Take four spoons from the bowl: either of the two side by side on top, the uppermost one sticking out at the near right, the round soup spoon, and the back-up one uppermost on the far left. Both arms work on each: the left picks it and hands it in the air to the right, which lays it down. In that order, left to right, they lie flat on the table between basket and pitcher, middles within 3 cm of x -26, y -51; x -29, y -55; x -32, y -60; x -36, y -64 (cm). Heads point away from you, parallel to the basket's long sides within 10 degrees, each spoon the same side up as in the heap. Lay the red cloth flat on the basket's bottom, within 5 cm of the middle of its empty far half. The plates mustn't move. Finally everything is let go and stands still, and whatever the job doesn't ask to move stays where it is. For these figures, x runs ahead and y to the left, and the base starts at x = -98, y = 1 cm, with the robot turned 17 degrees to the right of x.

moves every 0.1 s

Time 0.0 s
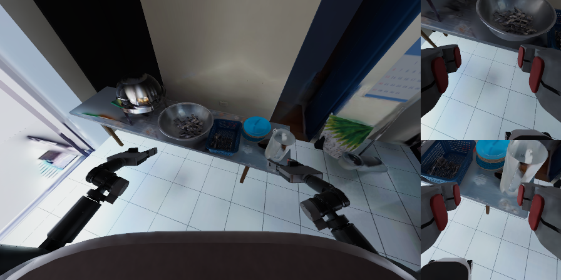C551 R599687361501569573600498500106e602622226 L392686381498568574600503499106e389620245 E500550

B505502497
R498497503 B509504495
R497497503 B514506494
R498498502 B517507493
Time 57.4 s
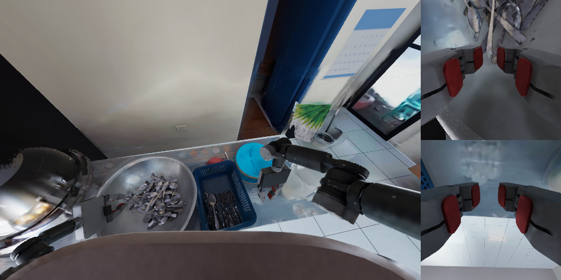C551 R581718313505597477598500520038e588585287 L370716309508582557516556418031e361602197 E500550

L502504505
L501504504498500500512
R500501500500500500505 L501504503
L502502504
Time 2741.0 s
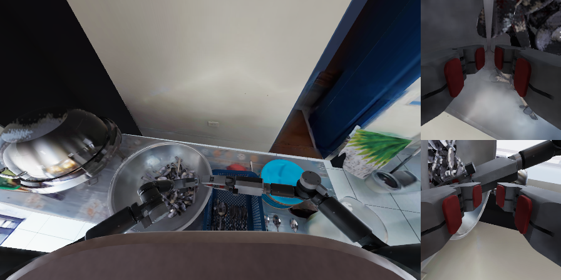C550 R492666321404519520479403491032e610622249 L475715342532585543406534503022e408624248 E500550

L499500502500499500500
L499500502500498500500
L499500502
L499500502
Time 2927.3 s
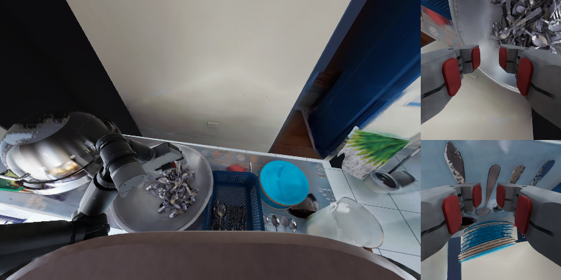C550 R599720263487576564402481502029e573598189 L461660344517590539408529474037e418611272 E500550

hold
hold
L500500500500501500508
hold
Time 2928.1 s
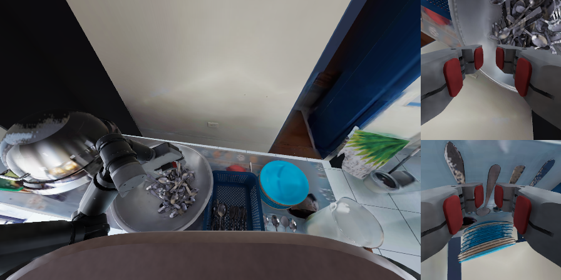C550 R599720263487576564402481502029e573598189 L461660344517590539408528474034e418611272 E500550

R500499500500500500506 L500500500500500500507
hold
hold
R500500500500500500505 L500499500500500500506
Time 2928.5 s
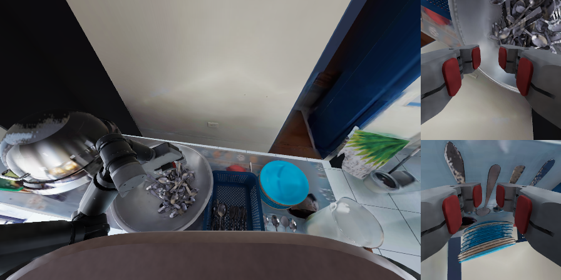C550 R599720263487576564402481502032e573598189 L461660344517590539408528474039e418611272 E500550

hold
hold
L501500500500500500506
hold
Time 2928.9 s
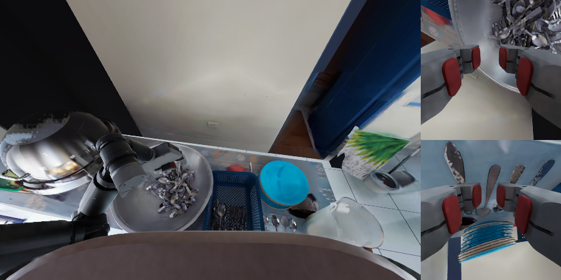C550 R599720263487576564402481502031e573598189 L461660344517590539408529474036e418611272 E500550

hold
hold
R500499500500500500506 L500499500500500500506
R500493500
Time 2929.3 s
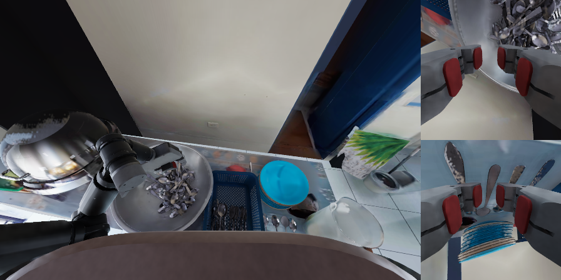C550 R599719263487576564402481502028e573597189 L461660344517590539408529475033e418611272 E500550

R500487500500500500505
R500484501500500500509 L500500500500500500506
R501483502
R501478507500500500540e499487489
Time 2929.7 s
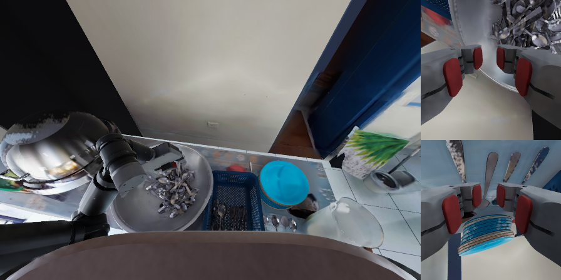C550 R599714264487576564402481502033e571595188 L461660344517590539408529475031e418611272 E500550

R501474512500500500540e499485488 L500499500500500500509
R500472514500499500522
R501471516500500500510
R501470517 L500499500500500500507
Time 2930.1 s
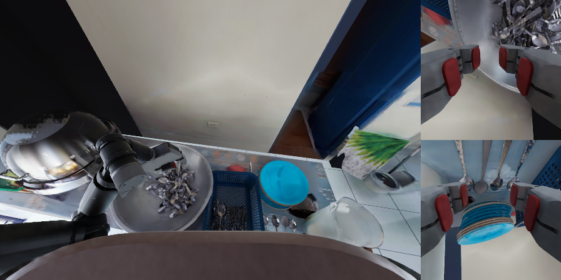C550 R600701271487576564402481502081e569589184 L461660344517590539408529475039e418611272 E500550

R501470517
R501483509e502493494
R501496502e504497495 L500500500500500500506
hold
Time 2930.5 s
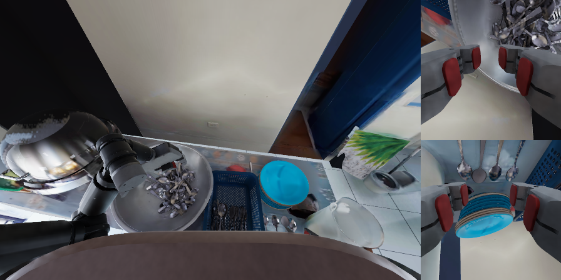C550 R600695274487576564402481502079e569587182 L461660344517590539408529475035e418611272 E500550

hold
L501499500500500500505
L501499500500500500506
hold
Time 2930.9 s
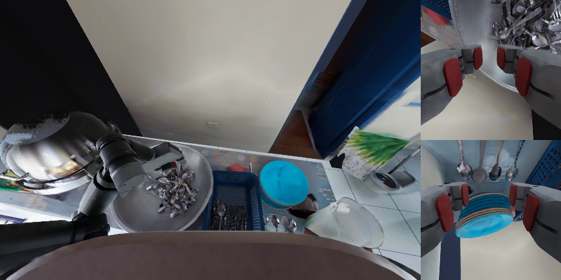C550 R600695274487576564402481502080e569587182 L461660344517590539408529474034e418611272 E500550

hold
L500500500500500500506
hold
hold
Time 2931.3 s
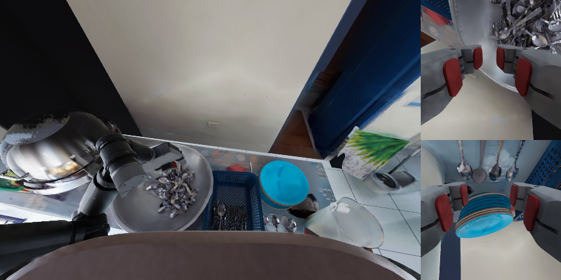C550 R600695274487576564402481502082e569587182 L461660344517590539408529474035e418611272 E500550

L500499500500500500509
hold
hold
L500500500500500500507
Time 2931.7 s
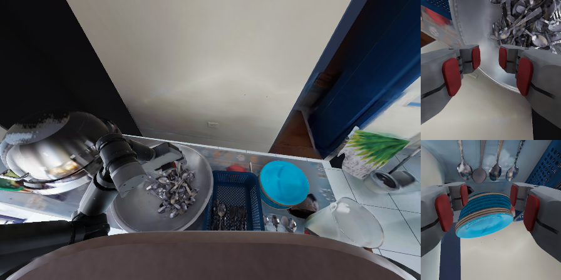C550 R600695274487576564402481502082e569587182 L461660344517590539408529474039e418611272 E500550

hold
hold
L500499500500500500506
hold
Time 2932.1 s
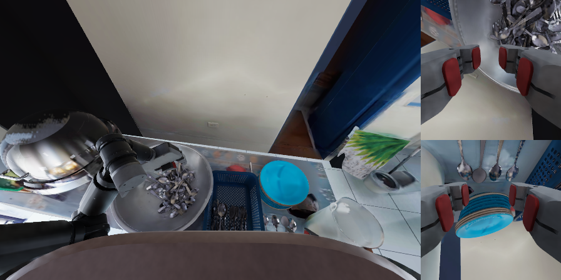C550 R600695274487576564402481502078e569587182 L461660344517590539408529474039e418611272 E500550

hold
L500500500500500500506
hold
hold
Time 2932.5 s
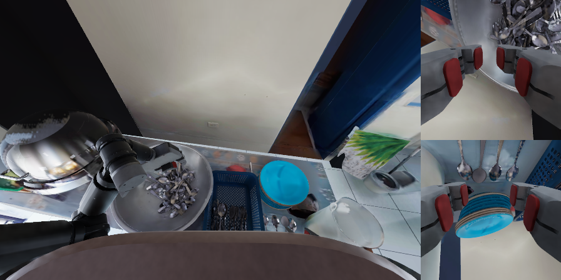C550 R600695274487576564402481502081e569587182 L461660344517590539408529474031e418611272 E500550

L500499501500500500505
hold
hold
L500500500500500500505
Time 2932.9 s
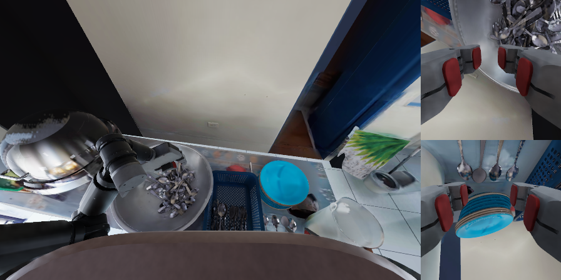C550 R600695274487576564402481502080e569587182 L461660344517590539408529474038e418611272 E500550

L501499500500500500506
hold
hold
L500500500500500500507
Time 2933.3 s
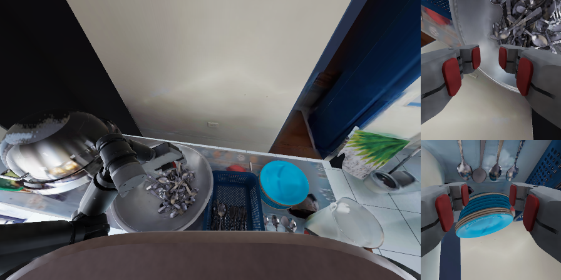C550 R600695274487576564402481502079e569587182 L461660344517590539408529474039e418611272 E500550

hold
hold
L500499500500500500507
hold
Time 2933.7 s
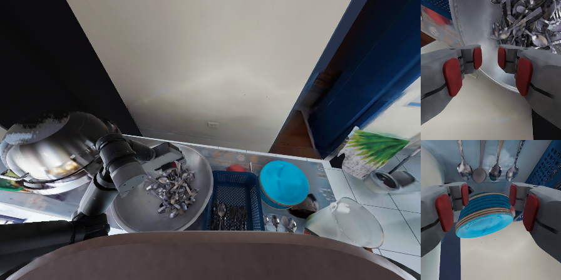C550 R600695274487576564402481502079e569587182 L461660344517590539408529474035e418611272 E500550

hold
L500500500500500500508
hold
hold
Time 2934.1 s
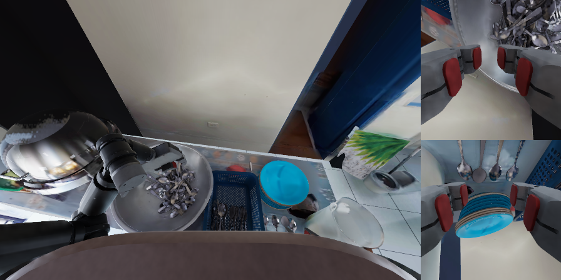C550 R600695274487576564402481502081e569587182 L461660344517590539408529474037e418611272 E500550

L500499500500500500507
hold
hold
L500500500500500500509
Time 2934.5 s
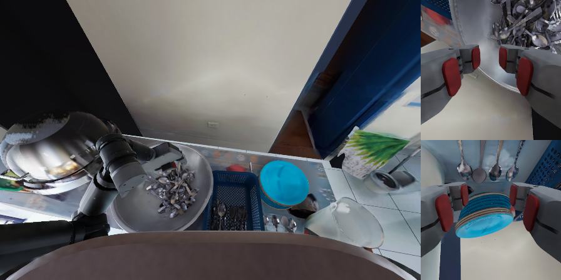C550 R600695274487576564402481502080e569587182 L461660344517590539408529474040e418611272 E500550

hold
hold
L500499500500500500508
hold
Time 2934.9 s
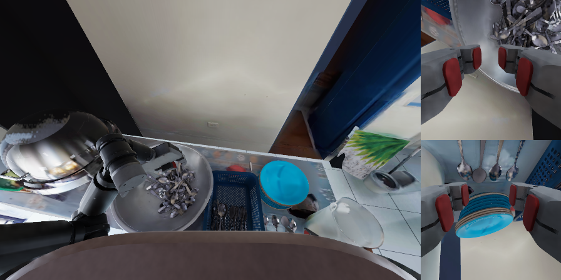C550 R600695274487576564402481502080e569587182 L461660344517590539408529474034e418611272 E500550

hold
L500500500500500500509
hold
hold
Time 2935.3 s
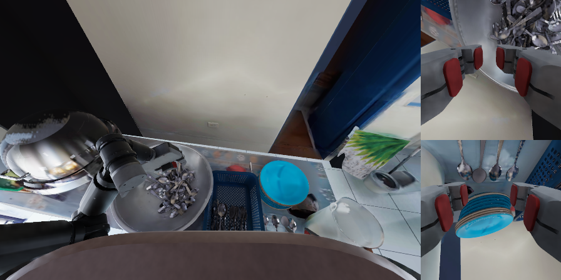C550 R600695274487576564402481502082e569587182 L461660344517590539408529474030e418611272 E500550

L501499500500500500508
hold
hold
L500500500500500500506
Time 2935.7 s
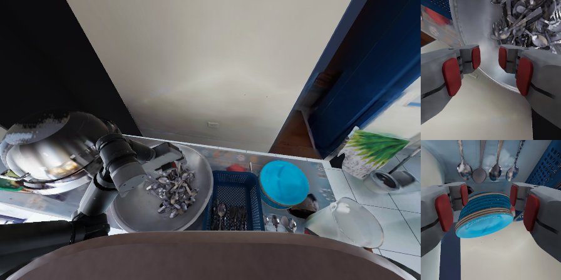C550 R600695274487576564402481502082e569587182 L461660344517590539408529474039e418611272 E500550

hold
hold
L500499500500500500505
L500499500500500500506
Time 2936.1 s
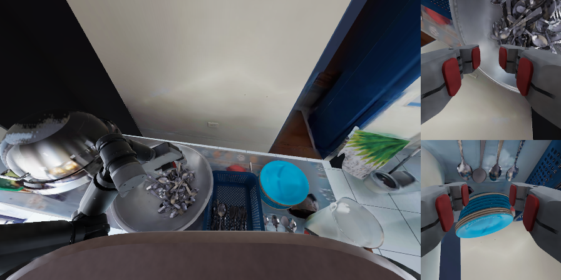C550 R600695274487576564402481502080e569587182 L461660344517590539408529474037e418611272 E500550

hold
hold
L500500500500500500509
hold
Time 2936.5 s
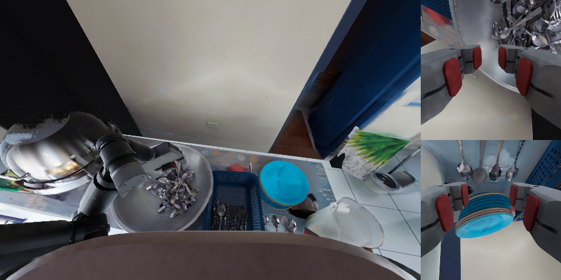C550 R600695274487576564402481502081e569587182 L461660344517590539408529474033e418611272 E500550

hold
L500499500500500500509
hold
hold
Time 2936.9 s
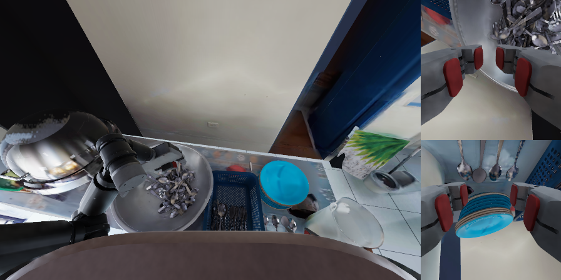C550 R600695274487576564402481502081e569587182 L461660344517590539408529474034e418611272 E500550

L500500500500500500508
hold
hold
L501499500500501500506
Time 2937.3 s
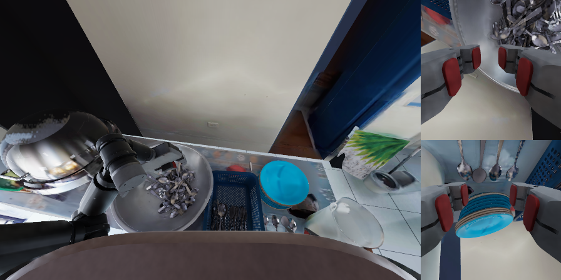C550 R600695274487576564402481502079e569587182 L461660344517590539408529474038e418611272 E500550

hold
hold
L500500500500500500505
L500500500500500500506
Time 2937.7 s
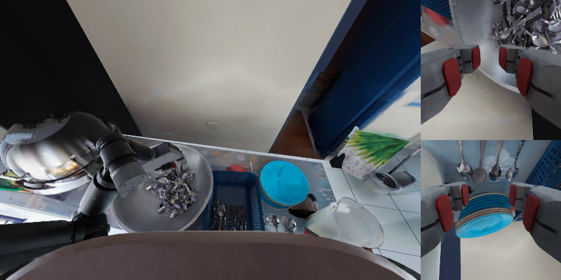C550 R600695274487576564402481502078e569587182 L461660344517590539408529474039e418611272 E500550

hold
hold
L500499500500500500508
hold
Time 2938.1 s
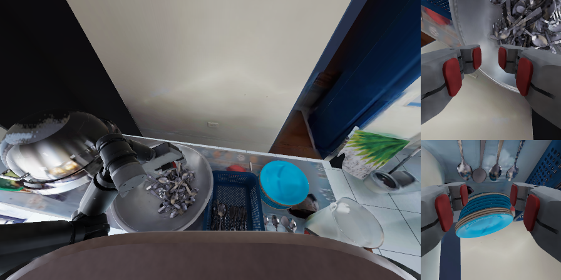C550 R600695274487576564402481502081e569587182 L461660344517590539408529474033e418611272 E500550

hold
L500500500500500500509
hold
hold
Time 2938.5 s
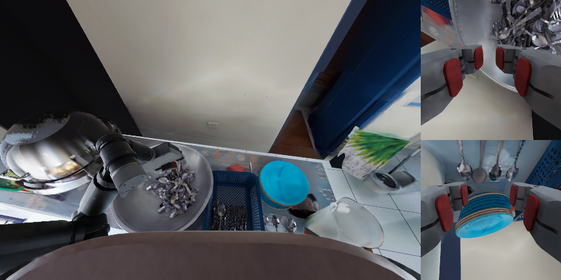C550 R600695274487576564402481502080e569587182 L461660344517590539408529474034e418611272 E500550

L500499500500500500509
hold
hold
L500500500500500500506
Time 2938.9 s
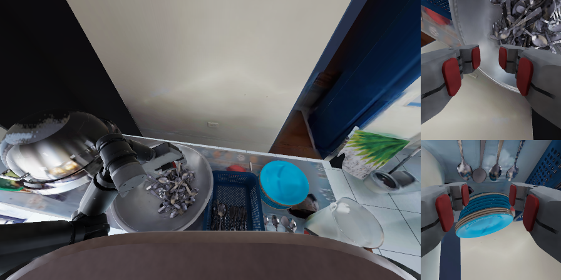C550 R600695274487576564402481502080e569587182 L461660344517590539408529474039e418611272 E500550

hold
hold
L500499500500500500506
L500499500500500500506
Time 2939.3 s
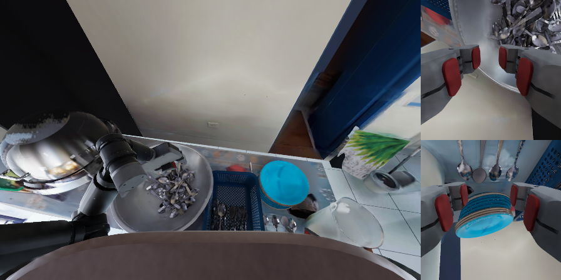C550 R600695274487576564402481502081e569587182 L461660344517590539408529474035e418611272 E500550

hold
L501500500500500500506
hold
hold
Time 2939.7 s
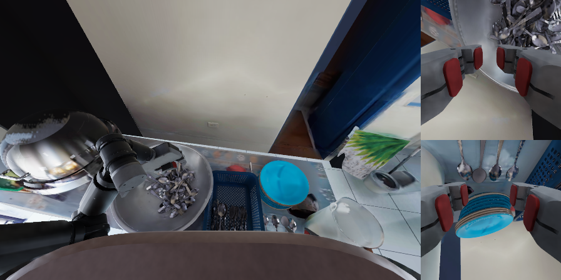C550 R600695274487576564402481502080e569587182 L461660344517590539408529474033e418611272 E500550

L500499501500500500505
L500499501500500500506
hold
hold
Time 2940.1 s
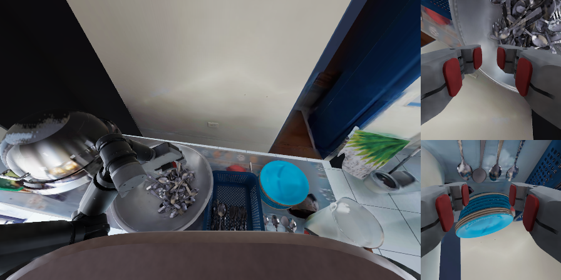C550 R600695274487576564402481502080e569587182 L461660344517590539408529474036e418611272 E500550

L500500500500500500507
hold
hold
L500499500500500500509
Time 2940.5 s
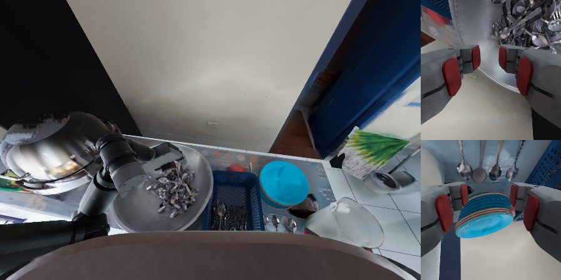C550 R600695274487576564402481502082e569587182 L461660344517590539408529474038e418611272 E500550

hold
hold
L500500500500500500507
hold
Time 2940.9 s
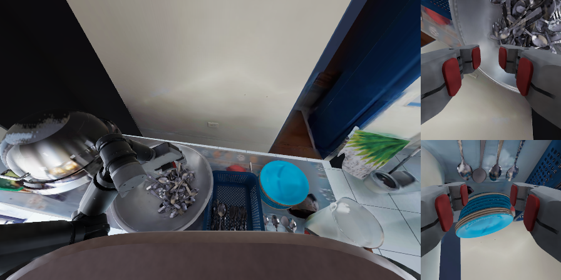C550 R600695274487576564402481502080e569587182 L461660344517590539408529474035e418611272 E500550

hold
L500499500500500500506
hold
hold
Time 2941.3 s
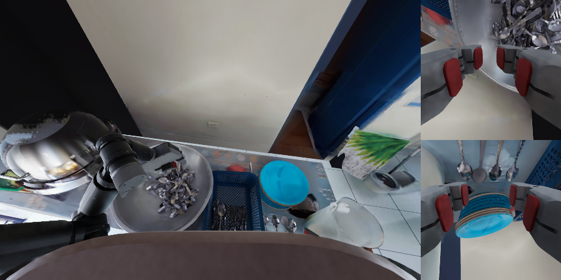C550 R600695274487576564402481502079e569587182 L461660344517590539408529474031e418611272 E500550

L501500500500500500505
hold
hold
hold
